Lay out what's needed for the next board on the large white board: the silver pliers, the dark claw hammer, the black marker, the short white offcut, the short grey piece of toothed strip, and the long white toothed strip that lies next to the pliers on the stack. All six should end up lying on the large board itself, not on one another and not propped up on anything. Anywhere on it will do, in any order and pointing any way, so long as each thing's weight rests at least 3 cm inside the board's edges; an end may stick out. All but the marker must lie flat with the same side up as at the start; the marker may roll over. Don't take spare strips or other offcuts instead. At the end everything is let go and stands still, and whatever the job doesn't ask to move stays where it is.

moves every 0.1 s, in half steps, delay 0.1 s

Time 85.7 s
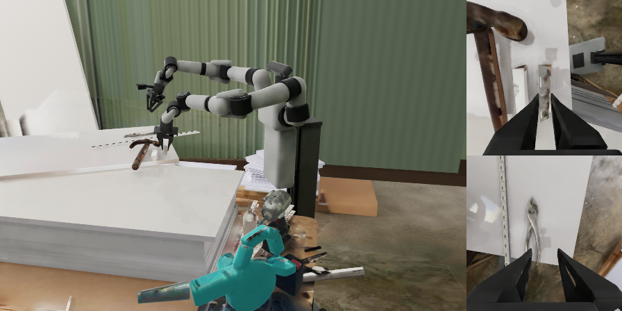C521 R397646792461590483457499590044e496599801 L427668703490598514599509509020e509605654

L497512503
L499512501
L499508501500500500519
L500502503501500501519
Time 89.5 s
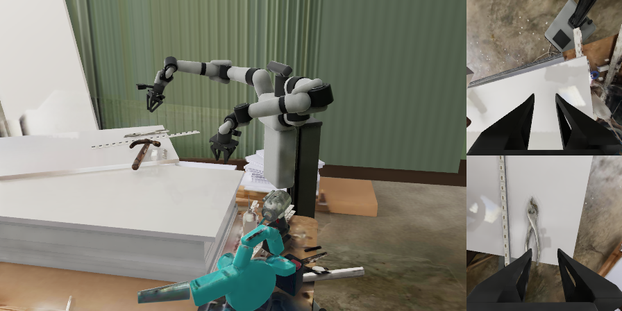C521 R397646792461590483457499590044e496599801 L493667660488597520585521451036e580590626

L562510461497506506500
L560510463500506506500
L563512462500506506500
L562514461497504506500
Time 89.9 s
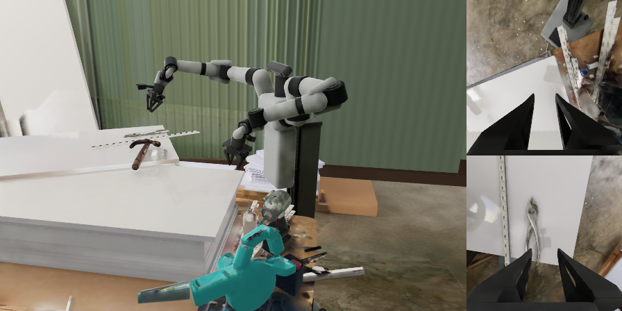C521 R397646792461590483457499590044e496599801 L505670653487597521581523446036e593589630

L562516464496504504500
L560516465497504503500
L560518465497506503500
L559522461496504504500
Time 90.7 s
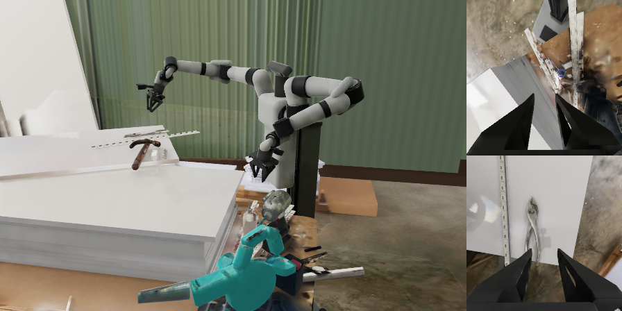C521 R397646792461590483457499590044e496599801 L528679642485597518575523438036e609590641

L557532457493504502500
L556532459494502500500e524514519
L553532459494504500500
L550534453492506500500
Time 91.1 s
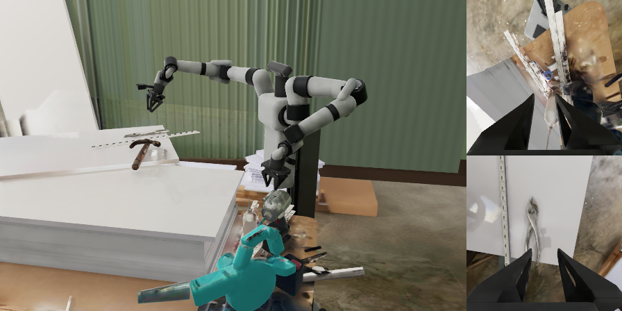C521 R397646792461590483457499590044e496599801 L541687634486598516572521434036e613592645

L548532455492506500500
L553536456494506497500
L551538455494506497500
L547538453491508498500
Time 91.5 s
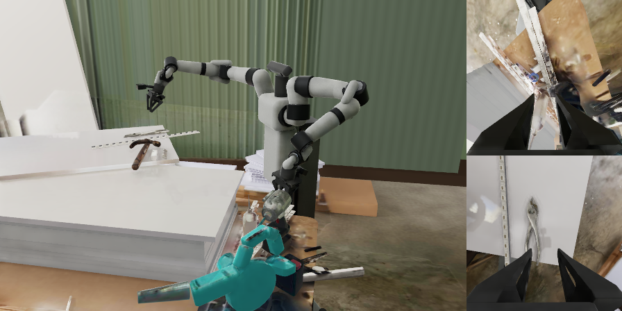C521 R397646792461590483457499590044e496599801 L551694626487599511569517429036e614594645

L543538455491510498500
L540536450491512498500
L540538447493514496500
L538538448493514496500e462488471
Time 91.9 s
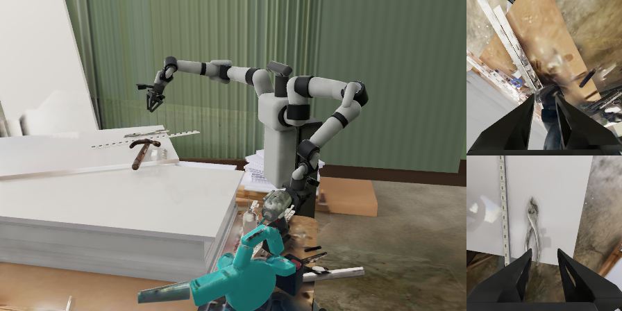C521 R397646792461590483457499590044e496599801 L559702617489599507563512423036e612594643

L538538448493516496500
L545542449495518493500
L547544448494518492500
L524526468497512495500
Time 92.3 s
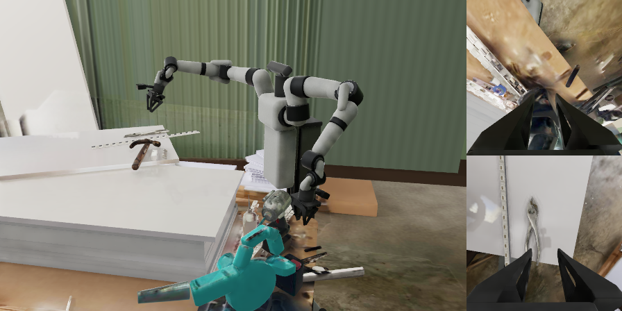C521 R397646792461590483457499590044e496599801 L567710606492600503554507416036e605593638

L515520471498512496500
L518522465496514496500
L525524460494514495500
L516516482498510496500
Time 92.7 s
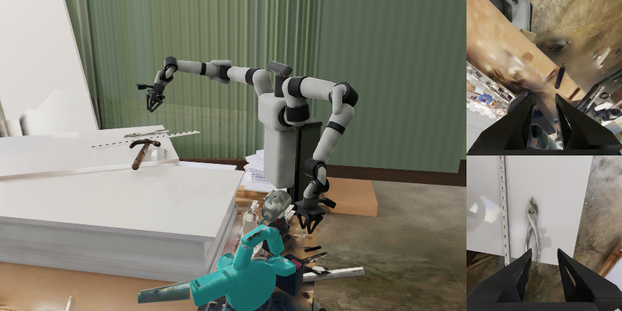C521 R397646792461590483457499590044e496599801 L569713601494600501547504412036e600593634

L513512482500508497500
L510510480500508497500
L514512478498508496500
L510510482497508497500
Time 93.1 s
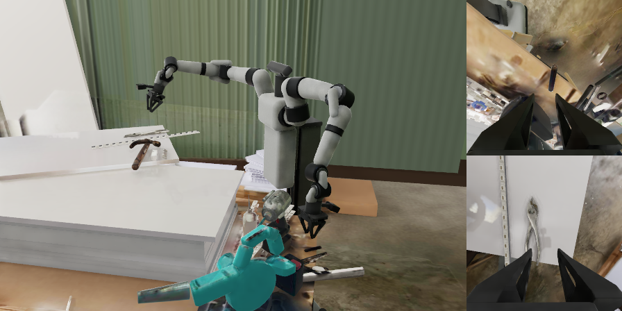C521 R397646792461590483457499590044e496599801 L571715597496600500542502409036e596594631

L511510485497508497500
L511508485500506497500
L509508487500506497500
L508508485500506497500
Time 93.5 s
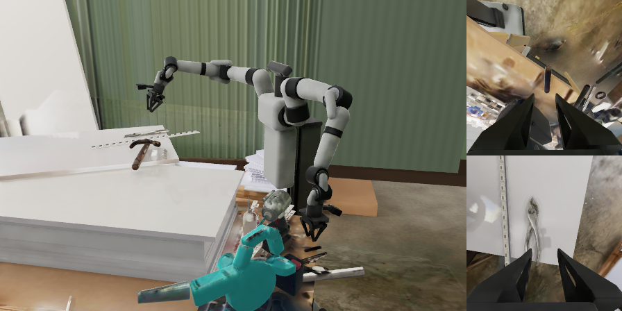C521 R397646792461590483457499590044e496599801 L572717595497600500538501408036e593595629

L508506488
L507504493
L504500496
L503500497
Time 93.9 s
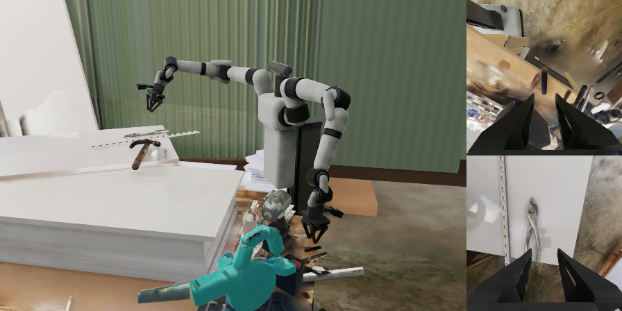C521 R397646792461590483457499590044e496599801 L573718594498600500537501407037e592596628

L503500497
L503500497
L503500497
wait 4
L503518503499502499500
L504532504
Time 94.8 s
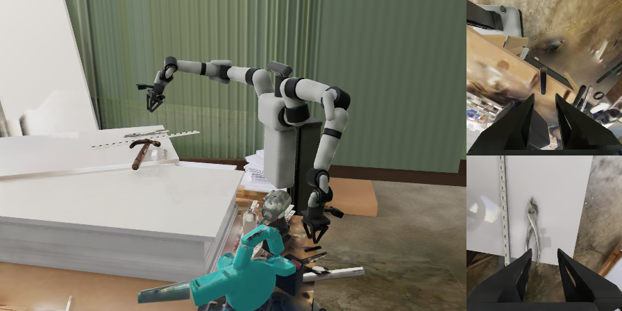C521 R397646792461590483457499590044e496599801 L573718593497600499536500407037e591596628

L507536507
L504524504
L503520500
L501518499
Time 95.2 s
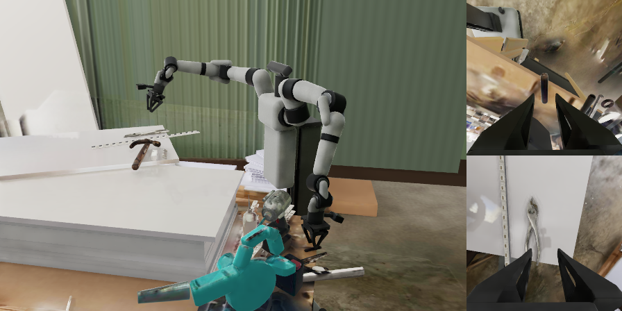C521 R397646792461590483457499590044e496599801 L574724594498600500535500406037e587599625

L501518499
L499514499
L497512497e504510493
L497512497e504510493
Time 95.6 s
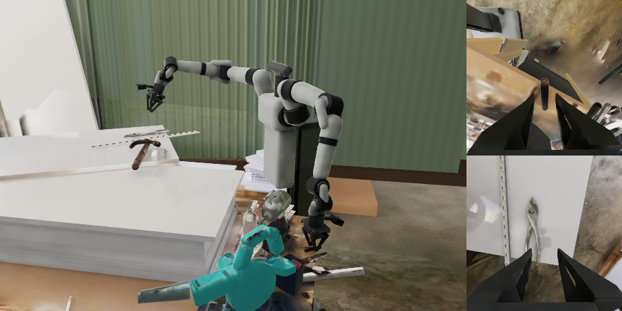C521 R397646792461590483457499590044e496599801 L573727594498600499535500406037e585600624

L509508502
L528510511
L509506502
L503504500499498501464
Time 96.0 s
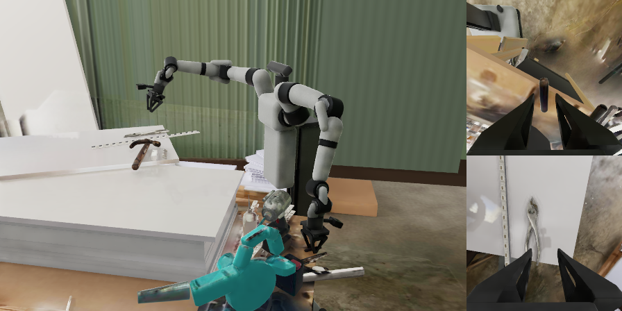C521 R397646792461590483457499590044e496599801 L573728594498600500535500406037e585602623

L503504500499498501464
L500500500500500500477
L500500500500500500490
L499498501500500500490
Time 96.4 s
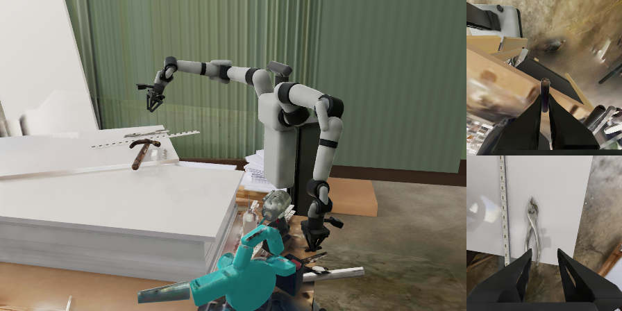C521 R397646792461590483457499590044e496599801 L574728594498600500535500406011e586601623

L497498500500500500490
hold
L497478500
L497460500
L487432512500496503490
L484418524500494503490
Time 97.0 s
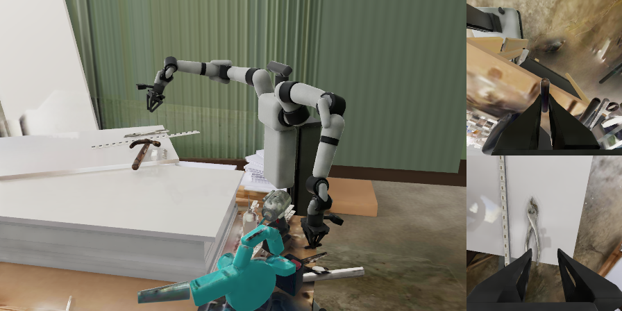C521 R397646792461590483457499590044e496599801 L573722595499600501535501406011e590598627

L468414544502492504490
L462416555502492504490
L450422562500492506490
L448426564497490506490
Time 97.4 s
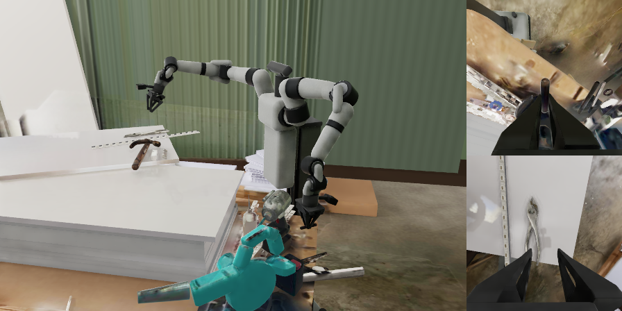C521 R397646792461590483457499590044e496599801 L567707607499600503538504408011e603592636

L449434569500490506490
L446436570503492505490
L450446559502494504490
L455454554500494503490
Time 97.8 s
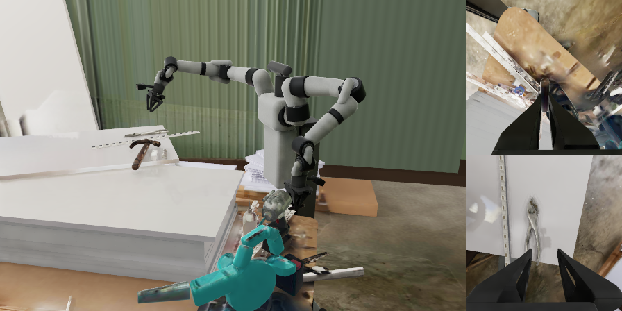C521 R397646792461590483457499590044e496599801 L557695621496600505543506410011e611590644

L463462547501496501490
L459462546503498503490
L456462546
L457464548501498501490
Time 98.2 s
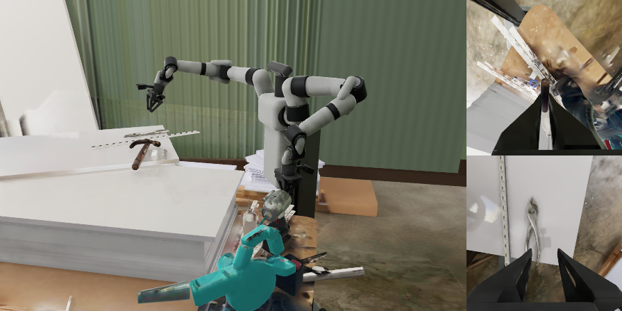C521 R397646792461590483457499590044e496599801 L549688631495600507545508411011e612589645

L457466548
L456468546503500500490
L455470548
L452472548503504500490
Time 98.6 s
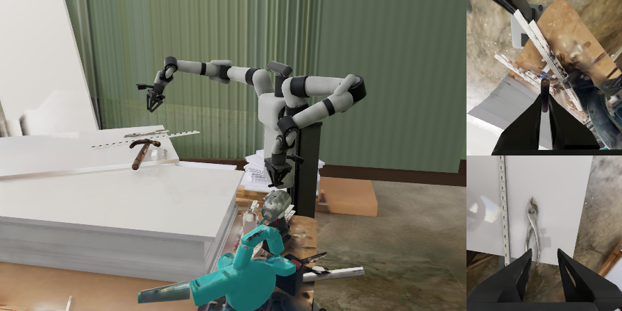C521 R397646792461590483457499590044e496599801 L541682638494600508546510412011e611588644

L448474550504504501490
L447474547
L447476547503504500490e471510469
L446478548503506500490e466510467
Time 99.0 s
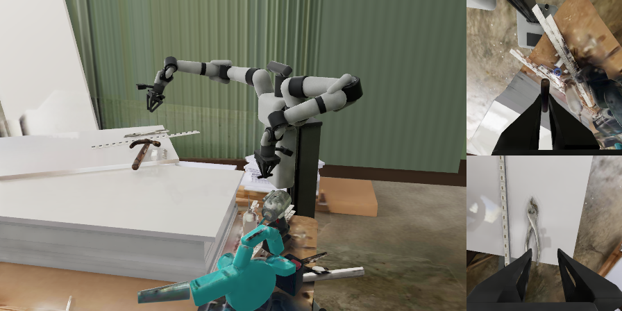C521 R397646792461590483457499590044e496599801 L530676649495599511545513411011e605588638

L441476542500508503490
L438474539499506504490
L443480546501506501490
L446480548503506500490
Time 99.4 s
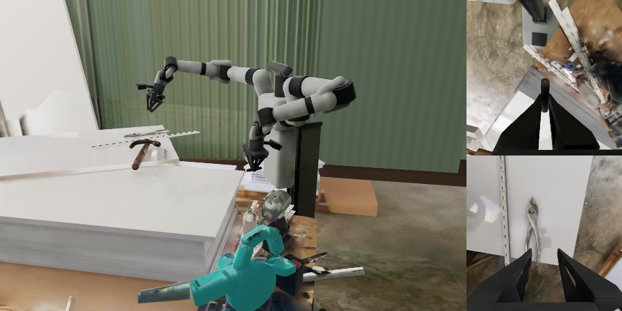C521 R397646792461590483457499590044e496599801 L520673656494599512542514410011e597589633

L448484553503506500490
L448488553501506499490
L448488553501506499490
L449490551e429494490
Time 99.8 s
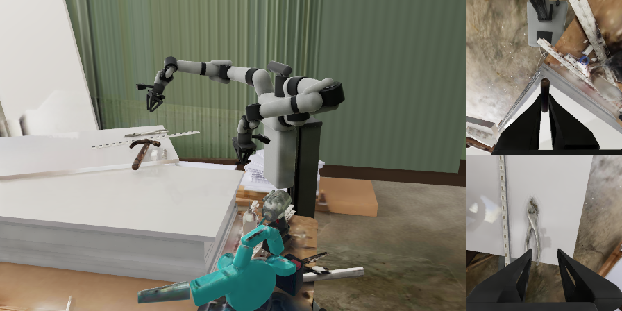C521 R397646792461590483457499590044e496599801 L508669668494599514538515409011e584589627

L449492551500504500490e429490495
L448486553499506501490
L445482558500506503490
L452490557
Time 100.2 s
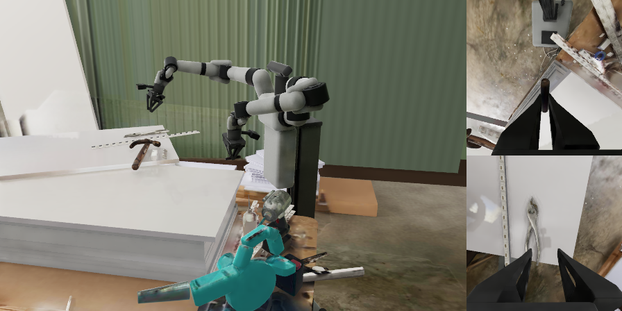C521 R397646792461590483457499590044e496599801 L498668678495599515537516409011e569589625

L456494558
L457496561
L458498562
L461496562501502499490
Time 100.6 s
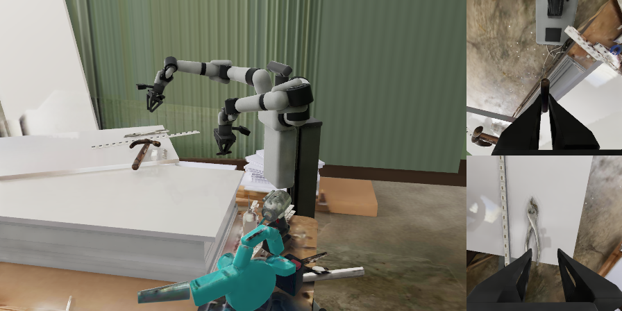C521 R397646792461590483457499590044e496599801 L490667688494599515537516408011e557590625

L461496562503500497490
L460498563
L461500565
L463498566500498500490
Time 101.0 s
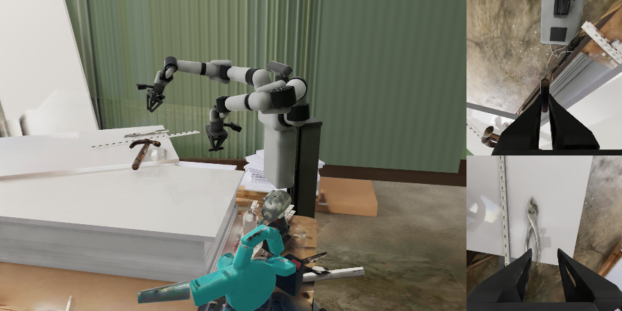C521 R397646792461590483457499590044e496599801 L481667701495599516537517409011e542593629

L461498565501496499490
L462496563
L460498563501496499490
L458498565500494500490
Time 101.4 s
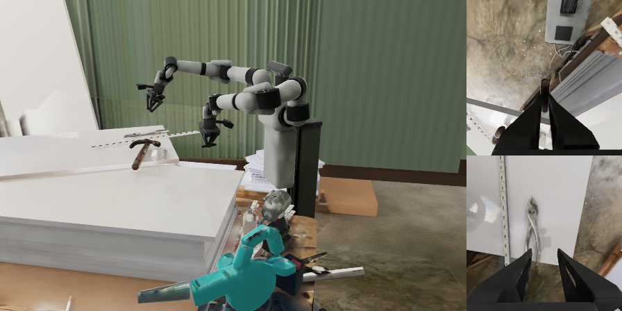C521 R397646792461590483457499590044e496599801 L474667711494598516540517410011e531595634

L460498563500494500490
L460496563501494499490
L457496561501492499490
L458496559501492499490
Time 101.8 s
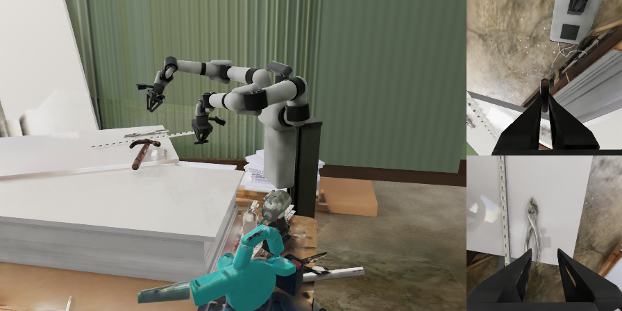C521 R397646792461590483457499590044e496599801 L463666724492598516546518413011e519598643

L456496558501490499490
L451494555501488499490
L451492552501488499490
L448492550501486499490
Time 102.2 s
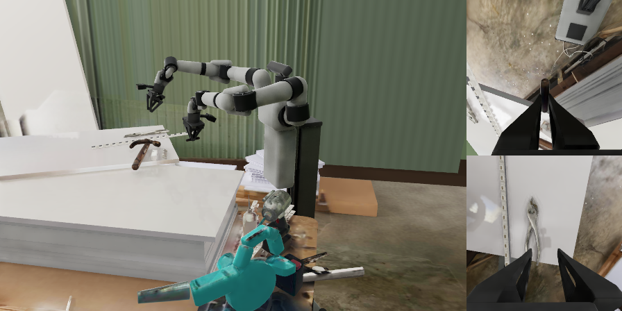C521 R397646792461590483457499590044e496599801 L453666734491598516553518417011e511601653

L443492546500482500490
L443490543501482501490
L441490536501480501490
L435490531501478501490
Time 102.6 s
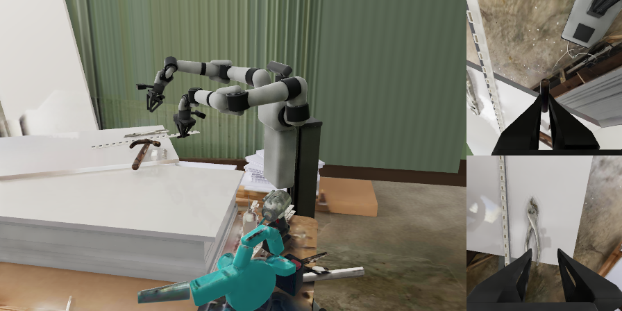C521 R397646792461590483457499590044e496599801 L441664741488598515563519425011e505604664

L436490526501478501490
L436494523500478503490
L436498521500476503490
L439500518501476501490
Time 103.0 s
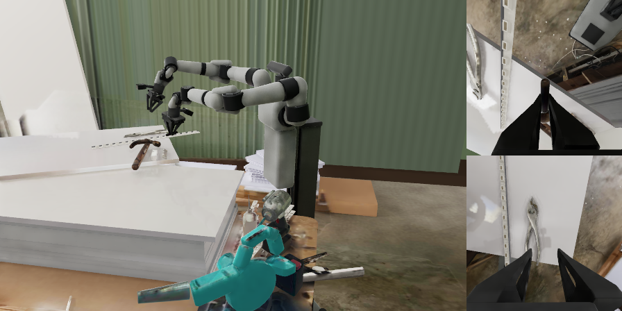C521 R397646792461590483457499590044e496599801 L426663744483598513575521437011e502605675

L467500513501486499490
L478510510501490499490
L475516504500490500490
L470518503500488500490
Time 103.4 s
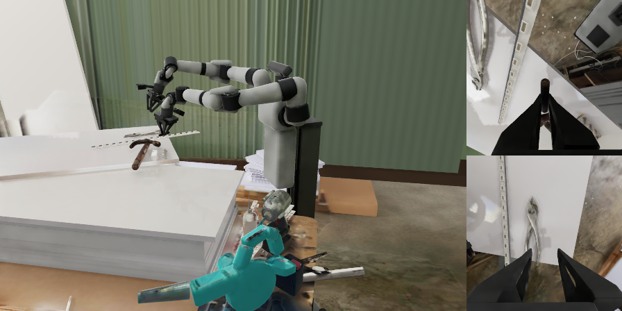C521 R397646792461590483457499590044e496599801 L419665745481598510581521445011e501607684

L478514507501492501490
L491514510
L498514509
L499514501501498499490
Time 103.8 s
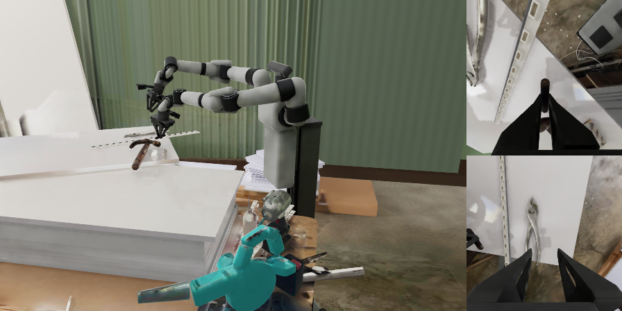C521 R397646792461590483457499590044e496599801 L415668746480597510583522448011e500609688

L499512501
L500512503
L500514503
L500514500
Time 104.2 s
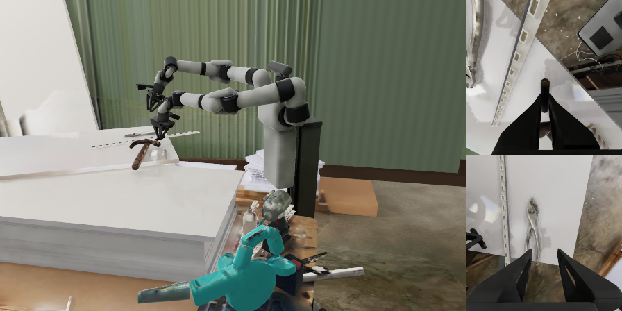C521 R397646792461590483457499590044e496599801 L415670746480597510583522449011e500610689

L500508500500500500519
L501502501500500500519
L501500501500500500516
hold
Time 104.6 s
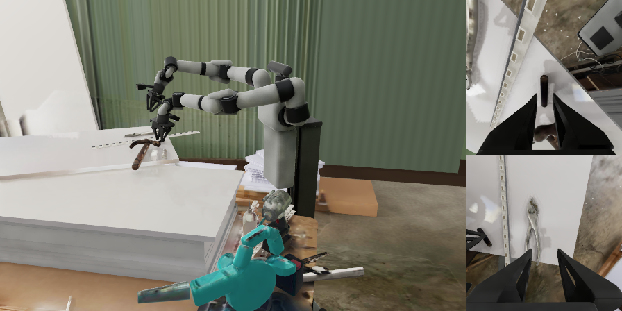C521 R397646792461590483457499590044e496599801 L415671745480598510583522449028e500610689

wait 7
L499476501
L500450500
L507434501
L514432499
